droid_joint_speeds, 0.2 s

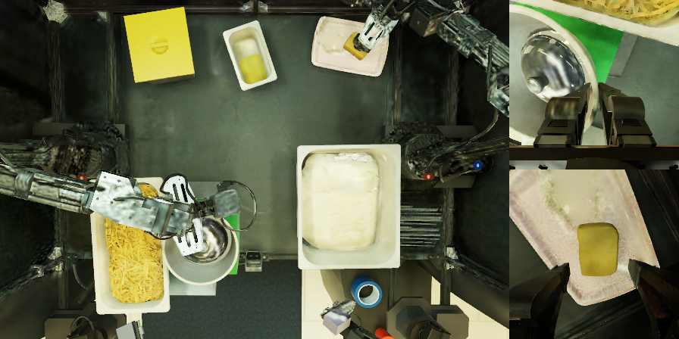R joints -66 8 24 6 52 -33, 332 -302 83, 5 10 -99, 81 -59 -2, 62. L joints -15 -4 7 -10 82 -31, -132 140 235, -18 -2 -98, 94 28 -18, 8. Camera 0 -1 871, -5 0 -100, 0 -100 0

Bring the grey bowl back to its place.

[0.00, 0.00, 0.00, 0.00, 0.00, 0.00, 0.00, 0.02, 0.00, -0.01, -0.02, 0.00, 0.01, 1.00]
